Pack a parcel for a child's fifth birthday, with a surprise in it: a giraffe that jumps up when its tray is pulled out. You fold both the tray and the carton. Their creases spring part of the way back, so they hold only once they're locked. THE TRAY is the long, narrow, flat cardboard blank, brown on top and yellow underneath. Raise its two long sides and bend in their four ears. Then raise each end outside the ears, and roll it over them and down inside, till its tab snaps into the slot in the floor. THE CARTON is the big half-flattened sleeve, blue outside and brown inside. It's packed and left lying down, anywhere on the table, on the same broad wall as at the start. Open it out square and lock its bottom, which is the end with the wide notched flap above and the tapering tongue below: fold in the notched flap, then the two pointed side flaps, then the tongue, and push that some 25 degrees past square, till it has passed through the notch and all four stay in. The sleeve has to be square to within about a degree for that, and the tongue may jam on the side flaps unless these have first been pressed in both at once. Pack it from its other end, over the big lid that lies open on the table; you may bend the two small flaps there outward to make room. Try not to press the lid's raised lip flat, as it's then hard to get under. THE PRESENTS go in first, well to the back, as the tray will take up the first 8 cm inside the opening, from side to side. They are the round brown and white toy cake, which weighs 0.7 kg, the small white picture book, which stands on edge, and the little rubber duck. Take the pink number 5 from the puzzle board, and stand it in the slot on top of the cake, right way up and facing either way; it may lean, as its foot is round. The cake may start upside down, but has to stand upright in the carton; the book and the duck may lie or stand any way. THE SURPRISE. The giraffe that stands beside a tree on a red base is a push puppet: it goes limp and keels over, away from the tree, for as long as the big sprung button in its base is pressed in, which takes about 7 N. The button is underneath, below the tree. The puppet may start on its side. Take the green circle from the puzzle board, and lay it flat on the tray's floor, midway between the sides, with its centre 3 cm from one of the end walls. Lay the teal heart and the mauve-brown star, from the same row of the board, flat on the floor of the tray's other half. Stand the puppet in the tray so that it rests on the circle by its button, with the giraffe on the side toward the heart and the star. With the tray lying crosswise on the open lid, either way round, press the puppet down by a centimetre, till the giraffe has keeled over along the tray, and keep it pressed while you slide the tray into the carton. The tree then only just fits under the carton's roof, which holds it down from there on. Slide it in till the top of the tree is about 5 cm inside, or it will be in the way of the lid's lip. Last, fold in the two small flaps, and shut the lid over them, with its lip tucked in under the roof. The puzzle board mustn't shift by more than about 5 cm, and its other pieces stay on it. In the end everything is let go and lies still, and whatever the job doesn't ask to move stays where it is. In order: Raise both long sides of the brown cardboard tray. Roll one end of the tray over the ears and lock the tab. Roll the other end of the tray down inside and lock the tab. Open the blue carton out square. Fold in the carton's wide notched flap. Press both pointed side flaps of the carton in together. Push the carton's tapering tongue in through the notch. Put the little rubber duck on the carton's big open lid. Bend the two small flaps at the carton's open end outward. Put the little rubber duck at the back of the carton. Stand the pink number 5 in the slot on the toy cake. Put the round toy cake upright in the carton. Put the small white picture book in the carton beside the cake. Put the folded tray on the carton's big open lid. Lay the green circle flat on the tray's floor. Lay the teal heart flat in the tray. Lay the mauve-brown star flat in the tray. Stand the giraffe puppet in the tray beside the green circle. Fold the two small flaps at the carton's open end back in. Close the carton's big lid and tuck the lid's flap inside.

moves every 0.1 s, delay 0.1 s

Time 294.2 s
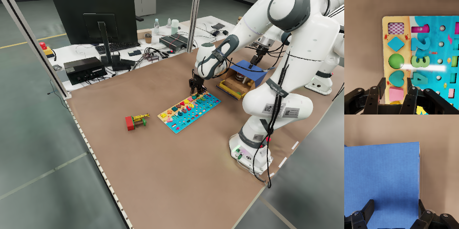C548 R669663530483597485572523565080e777532533 L551683460500600500568500427043e602532399

R501505500 L500509502
R501505500 L500507502
R501505500 L498507501
R501505500 L498508501
R501505500 L499506502
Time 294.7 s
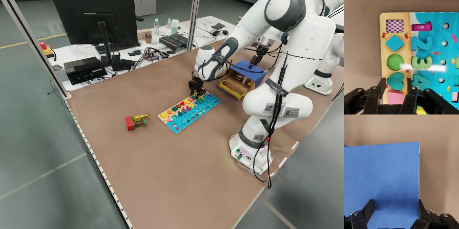C548 R669663530483597485572523565080e777532533 L551687460500600500568500427043e602534402

R501505500 L500503502500500500460
R501505500 L499501501500500500460
R501505500 L499501500500500500460
R501505500 L499501501500500500469
R501505500 L500501501500500500469
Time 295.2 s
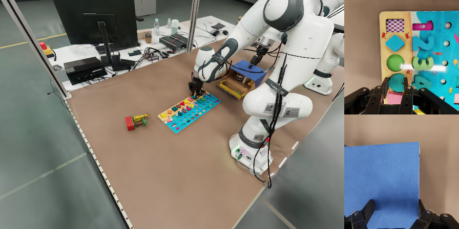C548 R669663530483597485572523565080e777532533 L551688460500600500568500427031e602534402

R501505500 L500501501500500500469
R501505500
R501505500
R501505500
R501505500
R501505500
R501505500
R501505500
R501505500
R501505500
R501505500
R501505500
R501505500
R501505500
R501505500
R501505500
R501505500
R501505500
R501505500 L500491499
R501505500 L500481499
R501505500 L508472504
R501505500 L517470507
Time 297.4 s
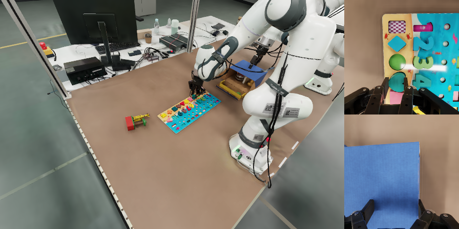C548 R669663530483597485572523565080e777532533 L551684461500600500568500426031e603533400

R501505500 L534481516
R501505500 L546490522
R501505500 L553495527
R501505500 L551495528
R501505500 L548493527
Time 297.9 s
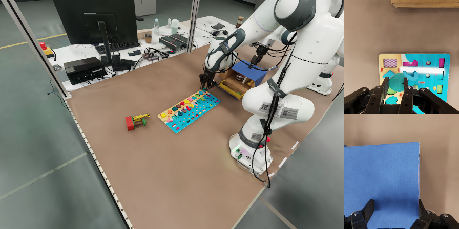C548 R669663530483597485572523565080e777532533 L572676472500600500568500426031e608530395

R501505500 L549494527499501500490
R501505500 L550494528
R501505500 L549494528
R501505500 L550494528
R501505500 L550494528
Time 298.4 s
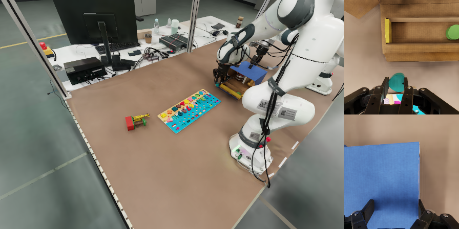C548 R669663530483597485572523565080e777532533 L600674488501600500567500425031e616532399

R501505500 L550494529
R501505500 L549494529e512509513
R501505500 L528496517e504505507
R501505500 L505497505
R501505500 L491498497
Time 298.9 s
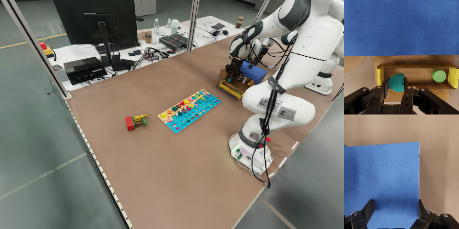C548 R669663530483597485572523565080e777532533 L619673499501600499567499426031e622536404

R501505500 L498496498
R501505500 L501497499
R501505500 L499497499
R501505500 L499497499
R501505500 L499497499
R501505500 L499498499
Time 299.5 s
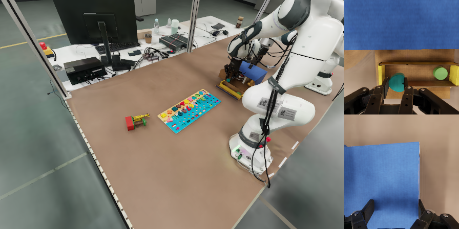C548 R669663530483597485572523565080e777532533 L618672499501600500567499426031e621535404

R501505500
R501505500
R501505500
R501505500
R501505500 L500510500
R501505500 L501520500
R501505500 L501526501501501500490
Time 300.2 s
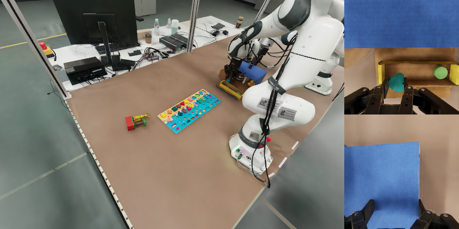C548 R669663530483597485572523565080e777532533 L618674498500600499567499426031e621536404

R501505500 L502523502
R501505500 L500512501
R501505500 L500509501
R501505500 L500510502
R501505500 L500512502
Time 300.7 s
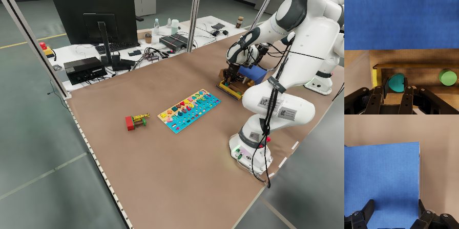C548 R669663530483597485572523565080e777532533 L618682498500600500566500425031e623539409

R501505500 L500508502
R501505500 L500505503
R501505500 L499505504
R501505500 L499507503
R501505500 L499506504
